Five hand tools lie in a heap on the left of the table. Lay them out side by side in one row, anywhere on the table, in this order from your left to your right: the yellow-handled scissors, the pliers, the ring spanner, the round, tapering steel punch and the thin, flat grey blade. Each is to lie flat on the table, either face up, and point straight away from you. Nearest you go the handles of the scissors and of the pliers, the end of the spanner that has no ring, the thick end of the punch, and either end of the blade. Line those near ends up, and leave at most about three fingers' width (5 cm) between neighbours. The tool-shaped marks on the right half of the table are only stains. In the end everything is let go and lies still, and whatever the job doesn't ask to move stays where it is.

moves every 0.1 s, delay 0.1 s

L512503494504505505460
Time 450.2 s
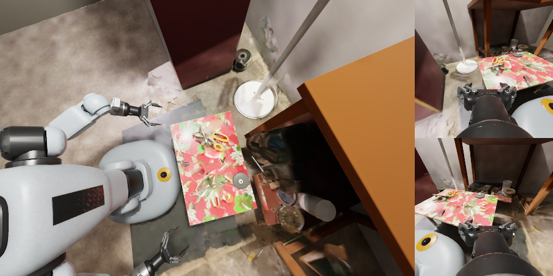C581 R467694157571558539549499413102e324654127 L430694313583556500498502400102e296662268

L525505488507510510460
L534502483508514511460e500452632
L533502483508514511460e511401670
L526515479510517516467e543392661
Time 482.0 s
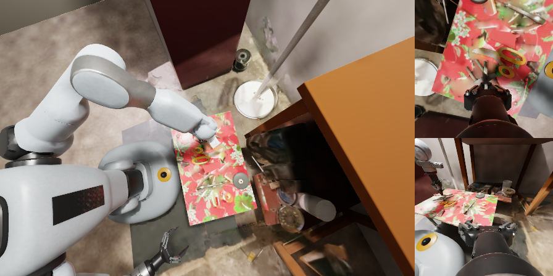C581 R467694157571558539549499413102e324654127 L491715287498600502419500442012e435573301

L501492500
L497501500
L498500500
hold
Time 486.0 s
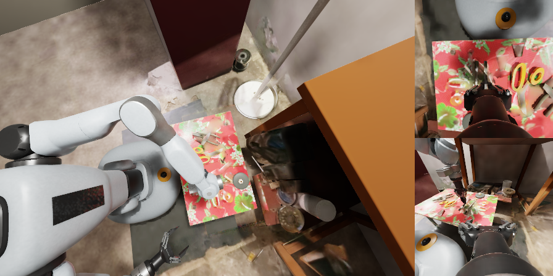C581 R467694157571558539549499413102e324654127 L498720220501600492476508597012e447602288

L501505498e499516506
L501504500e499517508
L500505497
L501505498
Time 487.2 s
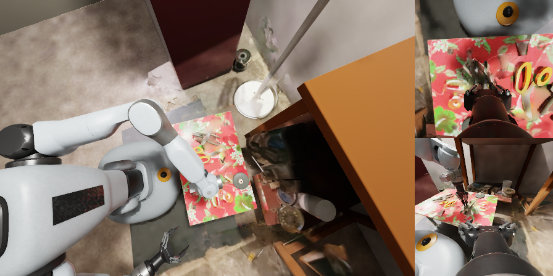C581 R467694157571558539549499413102e324654127 L498725220501600492477508597021e447609290

hold
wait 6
L500481504
L499463509501499500500
L502468521501494500517
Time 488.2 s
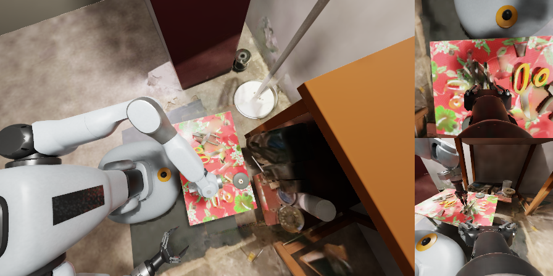C581 R467694157571558539549499413102e324654127 L497720221500600491477509597021e446607292

L500484530501491500517
L497494537502490501512
L497495536503491501500e489500524
L497497536503490501500e489501524
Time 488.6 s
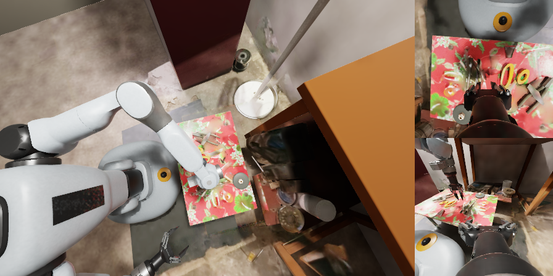C581 R467694157571558539549499413102e324654127 L497713236501600494463506593037e442601302

L497498534501489501500
L497499521501494501500
L498498523502494501500
L497498530502492501500
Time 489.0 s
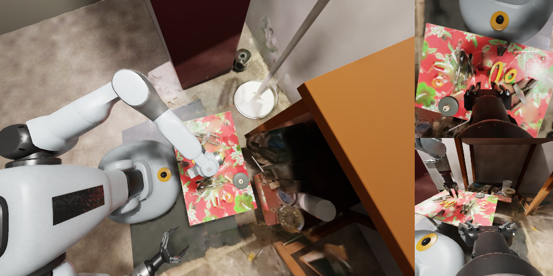C581 R467694157571558539549499413102e324654127 L496713245501600496453504588037e438601309

L498498540502490500500
L499499525501493500500
L498498522501494501500
L497498529502491501500
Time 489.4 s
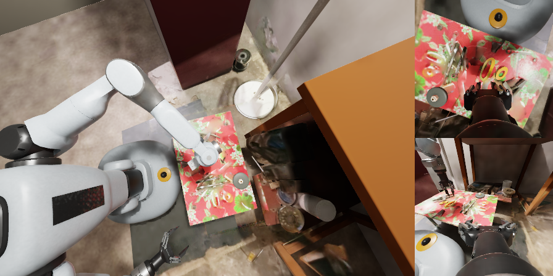C581 R467694157571558539549499413102e324654127 L495712257500600497443502582037e434600316

L498497539503489500500
L498499524502494500500
L498499523502494500500
L497498527502492501500
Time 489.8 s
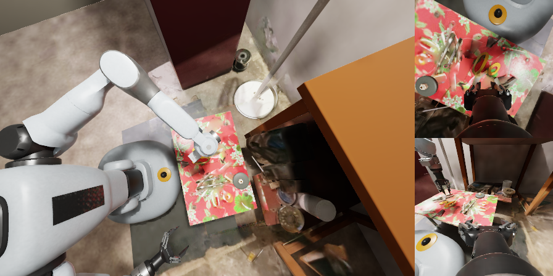C581 R467694157571558539549499413102e324654127 L495711269501600500433500574037e430599321

L498498531502491501500
L499499525501493500500
L500499515501496500500
L499503511501497500500
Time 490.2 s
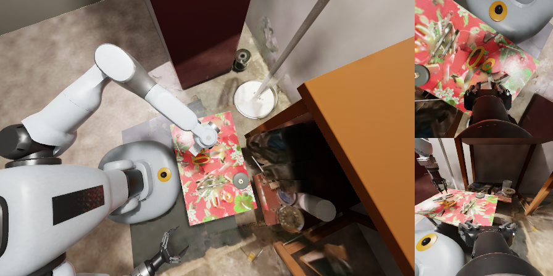C581 R467694157571558539549499413102e324654127 L494711279500600502426499567037e427599324

L498506509501497500500
L497507511501497500500
L497507509
L498505507500498500500
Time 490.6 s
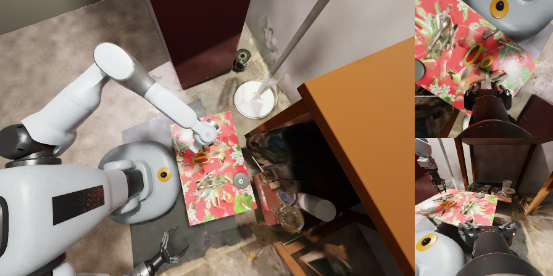C581 R467694157571558539549499413102e324654127 L493712282500600503424498565037e426599325

L498505506501498500500
L498505507501498501500e501498499
L497505505
L499504507501498500500
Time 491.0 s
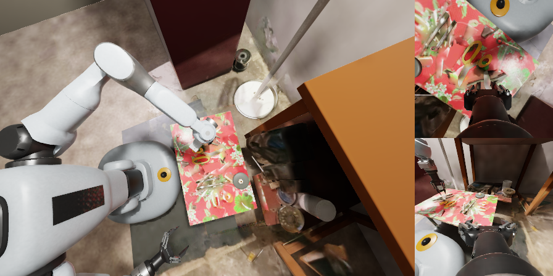C581 R467694157571558539549499413102e324654127 L492714284500600503422498563037e425599326

L501501505
L500501503
hold
hold
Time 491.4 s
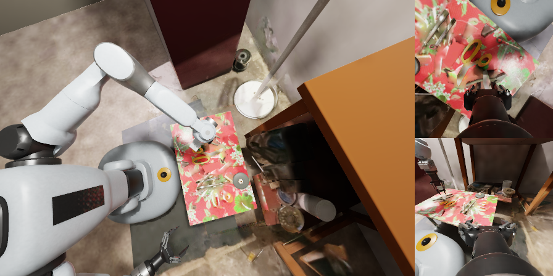C581 R467694157571558539549499413102e324654127 L492715285500600504421497562037e425599326

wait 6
L496506496
L492512492501500499500
L490515491
L491515492
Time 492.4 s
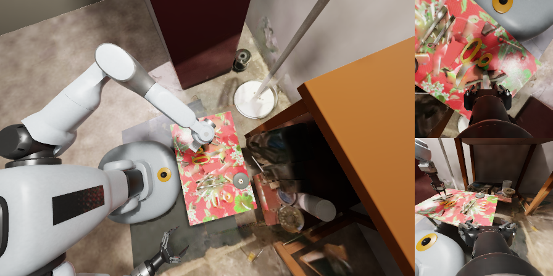C581 R467694157571558539549499413102e324654127 L491718284501600505421498561037e425600326

L496514496
L497513498
L498508499
L499503500
